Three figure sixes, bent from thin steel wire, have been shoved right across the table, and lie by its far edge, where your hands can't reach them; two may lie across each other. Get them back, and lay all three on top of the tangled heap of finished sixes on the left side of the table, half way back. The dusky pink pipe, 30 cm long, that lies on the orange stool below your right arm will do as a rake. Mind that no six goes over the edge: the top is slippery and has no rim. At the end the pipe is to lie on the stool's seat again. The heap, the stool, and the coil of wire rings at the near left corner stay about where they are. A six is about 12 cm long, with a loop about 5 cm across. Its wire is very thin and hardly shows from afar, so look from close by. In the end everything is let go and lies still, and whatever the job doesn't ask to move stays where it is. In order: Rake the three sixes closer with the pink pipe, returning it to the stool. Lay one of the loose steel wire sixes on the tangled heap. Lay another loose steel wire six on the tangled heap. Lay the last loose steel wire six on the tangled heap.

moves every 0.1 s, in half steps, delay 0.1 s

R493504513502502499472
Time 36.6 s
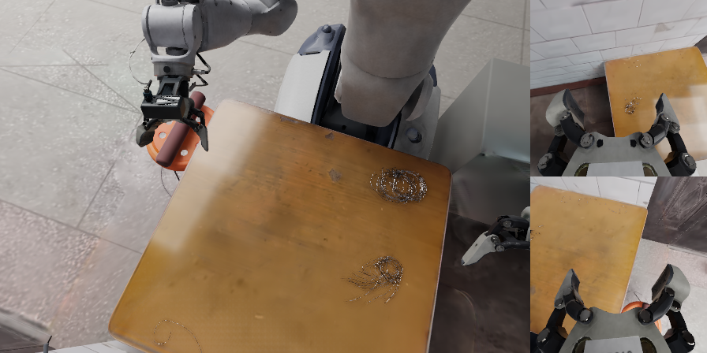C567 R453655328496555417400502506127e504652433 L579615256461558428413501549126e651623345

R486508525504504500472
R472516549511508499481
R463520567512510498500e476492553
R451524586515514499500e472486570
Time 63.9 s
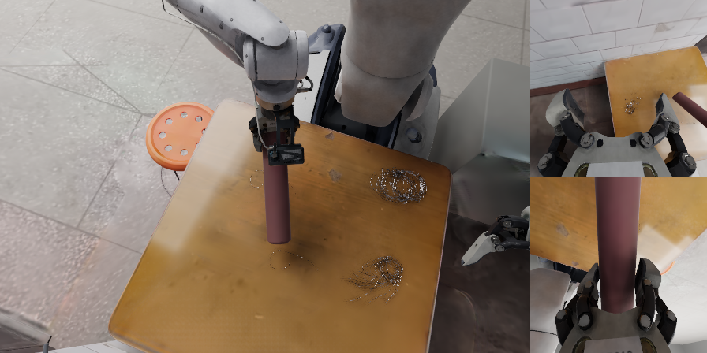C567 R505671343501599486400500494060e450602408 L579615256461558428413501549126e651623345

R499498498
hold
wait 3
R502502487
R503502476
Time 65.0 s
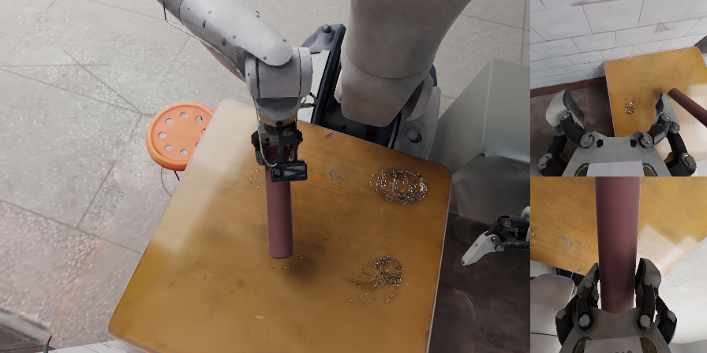C567 R506672334501599486400500494060e453601401 L579615256461558428413501549126e651623345

R497540486
R501544497
R507532521
R514516535502496499490
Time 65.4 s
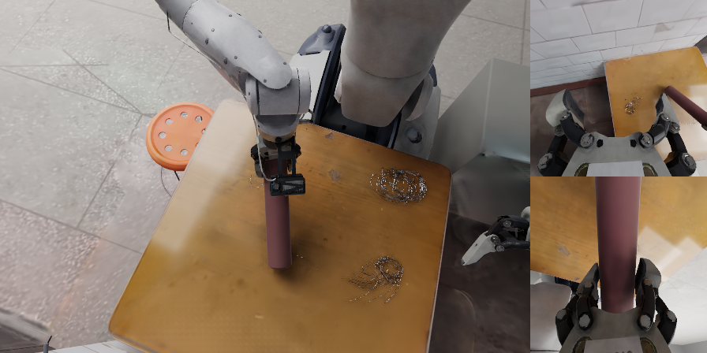C567 R506679331501599485400500494060e454603398 L579615256461558428413501549126e651623345

R519510553502494499490e489492517
R521508564503494501490e486492521
R524506578503492501490
R527506583502490499490
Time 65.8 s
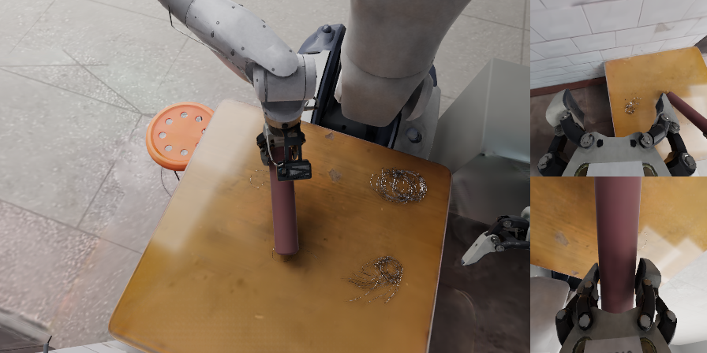C567 R509680341501599486400500491060e452602402 L579615256461558428413501549126e651623345

R524506578502490499490
R521506568502490499490
R516504551502494499490
R512504539502496499490
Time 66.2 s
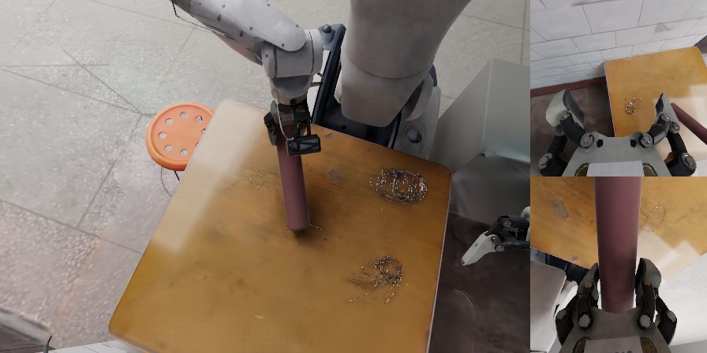C567 R514680355502599486401500484060e450602408 L579615256461558428413501549126e651623345

R506504520
R502504508
R500502504
R500502504
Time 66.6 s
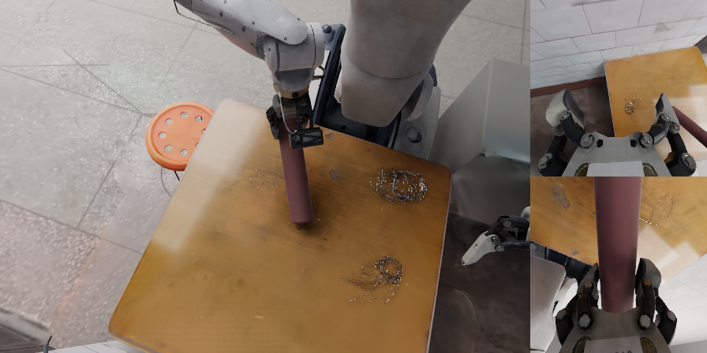C567 R514681357503599486401500483060e449602409 L579615256461558428413501549126e651623345

R500502504
R499502503
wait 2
R500490500
R501478497
R500454487
R497436474
R492450438494504501490
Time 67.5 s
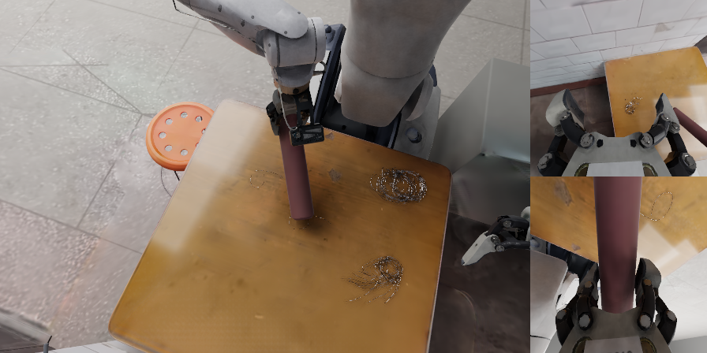C567 R514674357503599489401501483060e449600408 L579615256461558428413501549126e651623345

R489472411491508500490
R483492396491510500490
R480500395493512499490
R480504395494512501490
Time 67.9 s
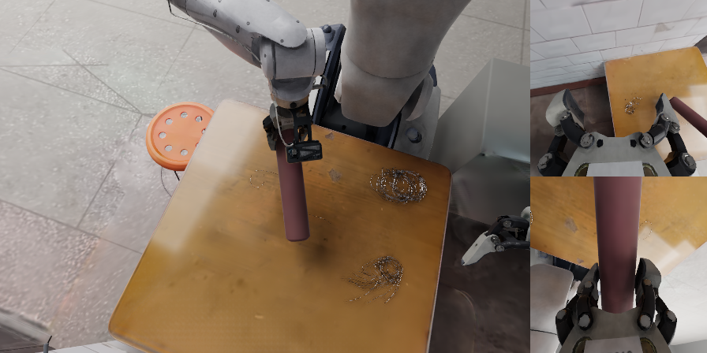C567 R512672342502599485401500488060e452599402 L579615256461558428413501549126e651623345

R482506394494512501490e527496449
R484506395493510499490
R479504393494510501490
R480504395494512501490
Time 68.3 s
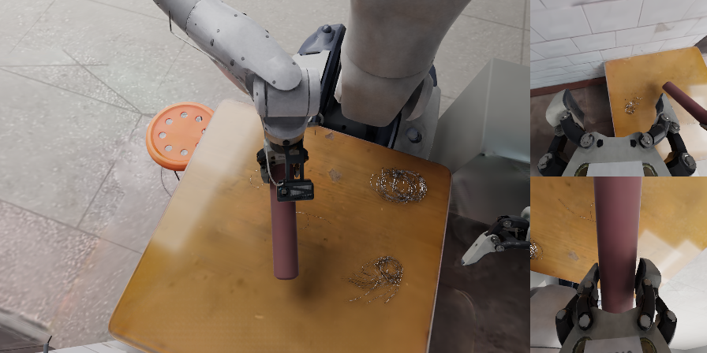C567 R508675323501598482400500495060e457600392 L579615256461558428413501549126e651623345

R484504393493512499490
R484504395493512499490
R484506398495512498490
R486504410495510498490
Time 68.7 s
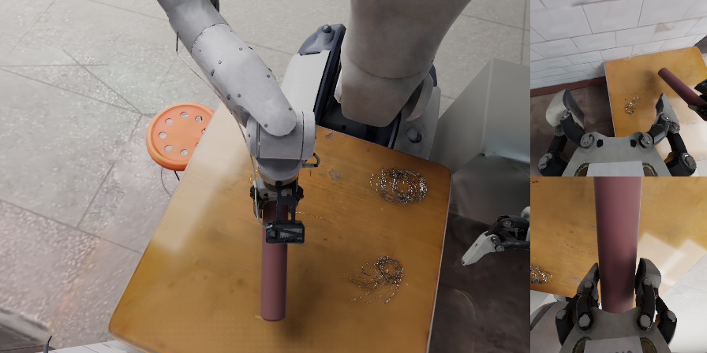C567 R505677300499598479400500504060e467601381 L579615256461558428413501549126e651623345

R486502423496510500490
R490500444496506500490
R494498460
R498496479
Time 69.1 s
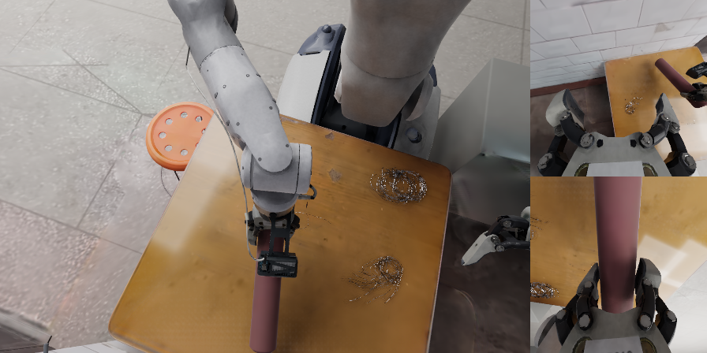C567 R502678289498597477400500508060e474601375 L579615256461558428413501549126e651623345

R502494487
R502494492
R503494494
R503492494
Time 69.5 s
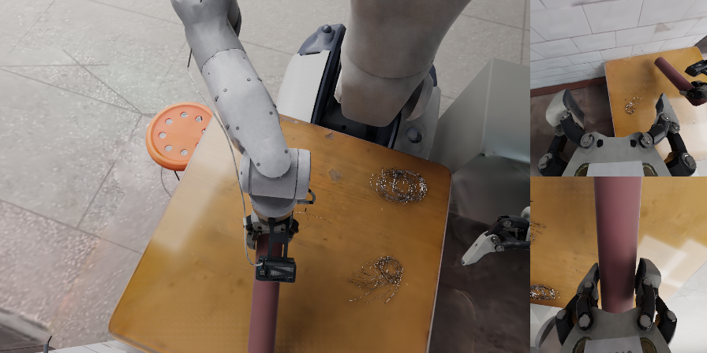C567 R502678288498597477400500508060e475601374 L579615256461558428413501549126e651623345

R503492494
R502494495
R500496496
R501496497
hold
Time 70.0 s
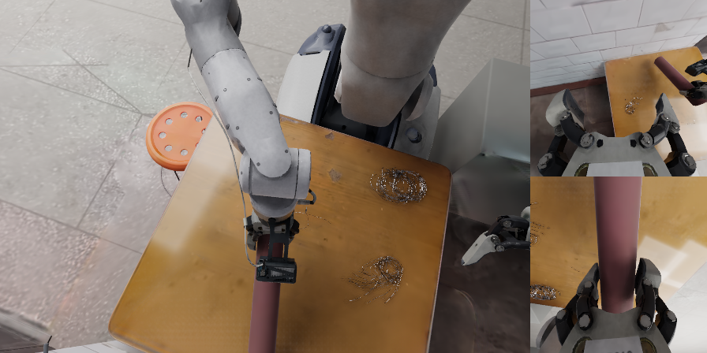C567 R502678288498597476400500508060e475601374 L579615256461558428413501549126e651623345

hold
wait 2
R499502489
R498502476500502500490
R495504457
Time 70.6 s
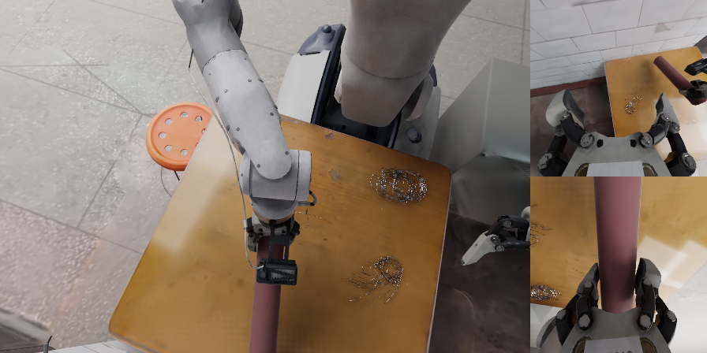C567 R503678286498597476400500508060e479601372 L579615256461558428413501549126e651623345

R493506445
R492518455
R490530469
R492542489
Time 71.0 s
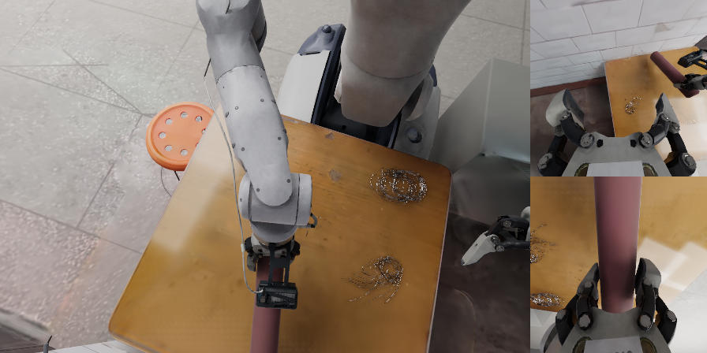C567 R502680276498597475400500508060e488601367 L579615256461558428413501549126e651623345

R496548500
R503530519504500500490
R509510534507498501490
R512498539507496501490
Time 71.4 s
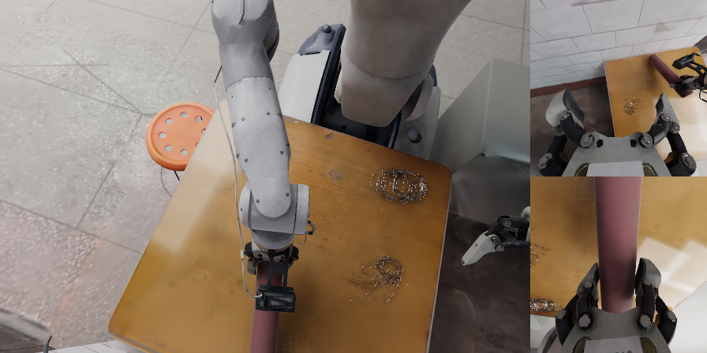C567 R503685278499597478400501508060e491603367 L579615256461558428413501549126e651623345

R515496542507496501490
R517492545509494500490
R517490548509494500490
R520488559510492502490
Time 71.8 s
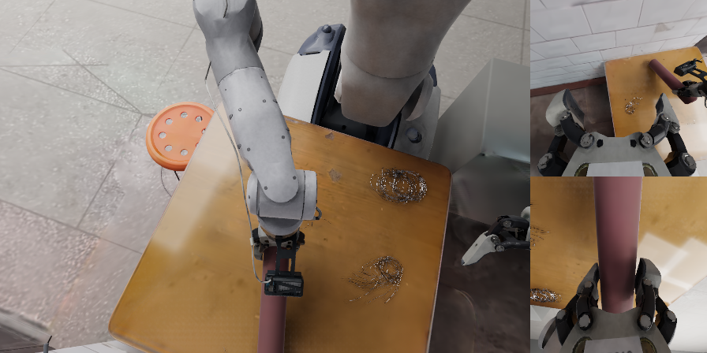C567 R507683287500599483400501505060e483603370 L579615256461558428413501549126e651623345

R523486569512490501490
R526488574509488500490
R524492578507488501490
R524498583505486502490
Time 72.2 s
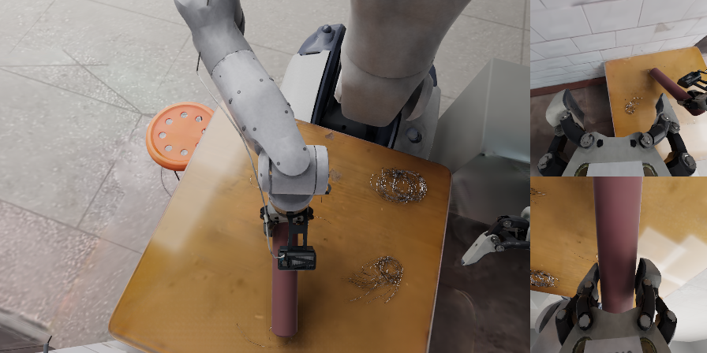C567 R511681299500599488400500500060e476602374 L579615256461558428413501549126e651623345

R525502584503486501490
R523504585502486499490
R524508587502486499490
R521508586501486502490
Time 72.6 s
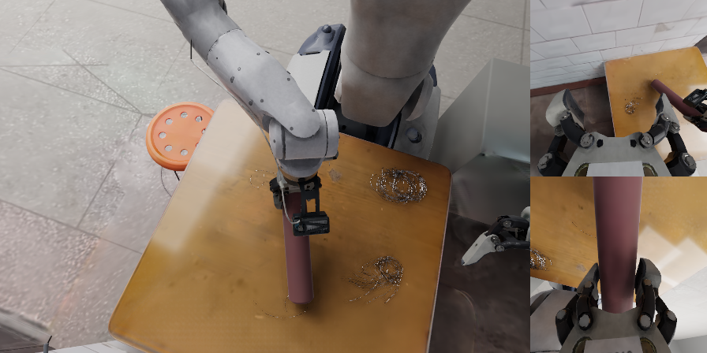C567 R517680317502599490401501489060e467602382 L579615256461558428413501549126e651623345

R523508585503484501490
R520508575503486501490
R515508567503488501490
R511508551502492499490e484488513
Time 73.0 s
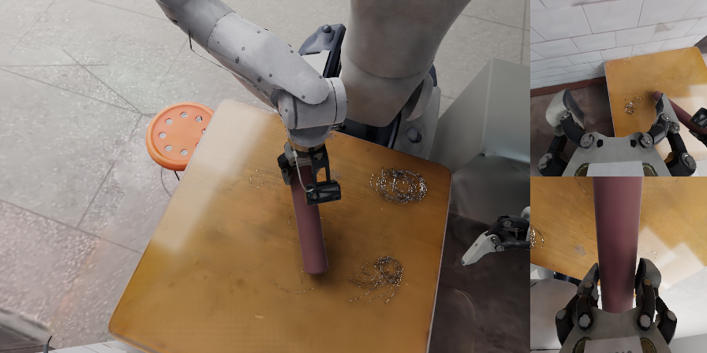C567 R521680331502599490402500480060e462602387 L579615256461558428413501549126e651623345

R507508539502494499490e488486507
R498504522
R497504511
R497504506
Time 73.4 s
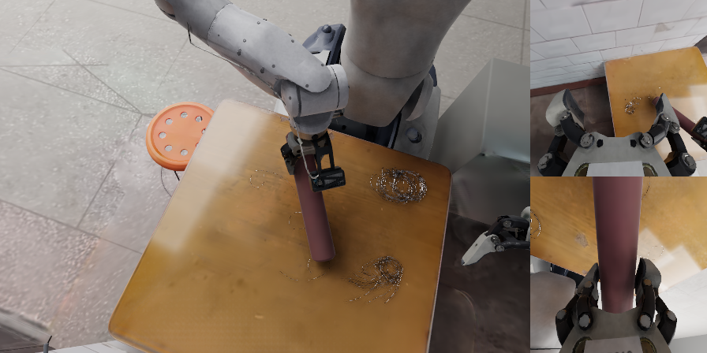C567 R522680335503599490403501477060e460600388 L579615256461558428413501549126e651623345

R497504506
R497504506
R498504505
R498504505
R499504503
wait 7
R500486500 L500500500500500500460
R499474498 L500500500500500500460
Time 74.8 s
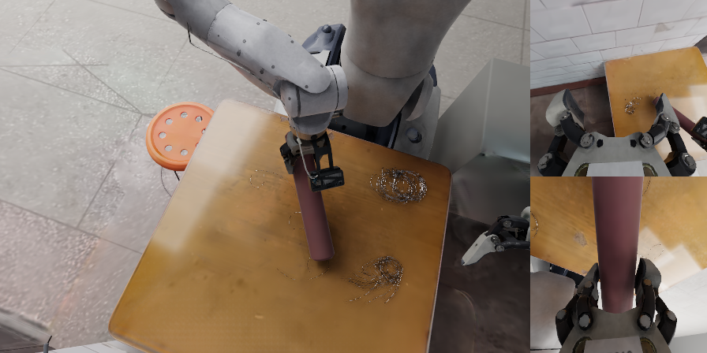C567 R522681336503600491403500477060e460600388 L579615256461558428413501549120e652623345

R487450498498502501490 L500500500500500500460
R477432494494504501490 L500500500500500500460e520484494
R447450515491510500490 L500500500500500500460e523482492
R421476540488514499490e443472585 L502500499499500498460
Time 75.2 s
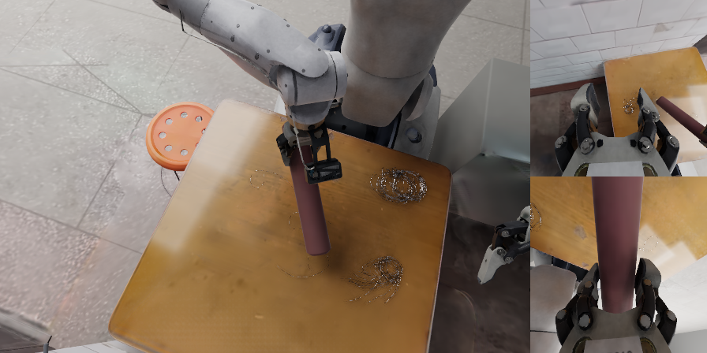C567 R517672338502600490402500481060e455595395 L579615256461558428413501548052e653622345

R406496557491516500490e441480611 L498500501500500500472
R406498562491516500490 L500500500500500500486
R406502562489516501490 Le521480493
R407504563491516500490 Le525478491
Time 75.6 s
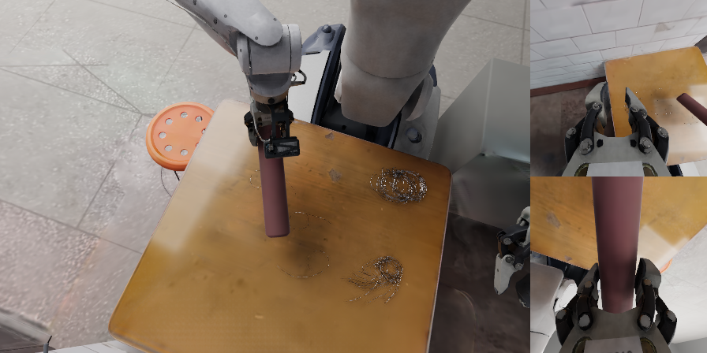C567 R499672349500599485400499491060e446592413 L579615256461558428413501549025e654621344

R408506565491516500490
R404506563490516503490
R405506564492516502490
R405504564491518500490
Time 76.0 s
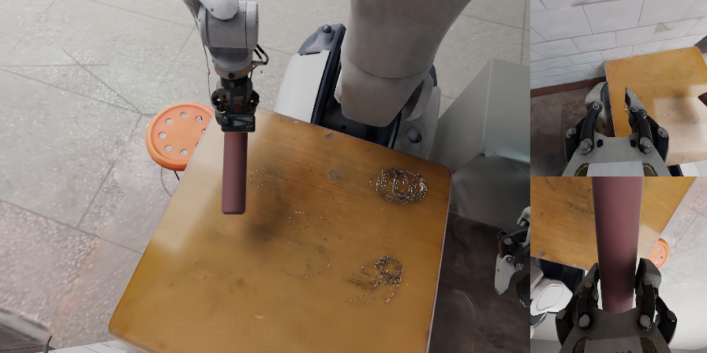C567 R480674363498598480400498502060e444589440 L579615256461558428413501549025e656619343

R402504564491518500490 Le520480494
R402506564492518502490 Le521480493
R402506564490518503490
R401508565490518503490e540458574
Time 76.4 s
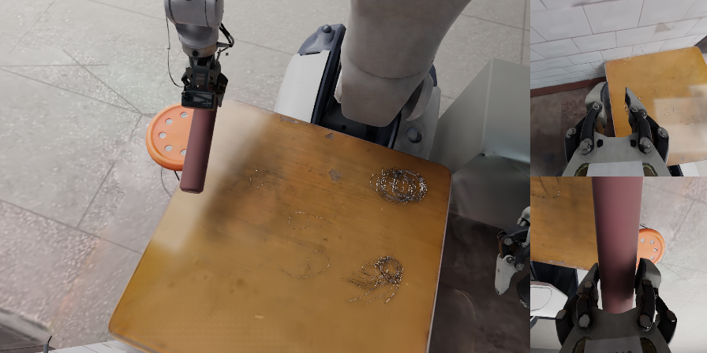C567 R459676378495596474401499515060e451584464 L579615256461557428413501549025e658616343

R403516565492518502490e535456556
R404522570493518504490
R413536571492516502490 Le515484494
R421550572494514501490 Le515484494
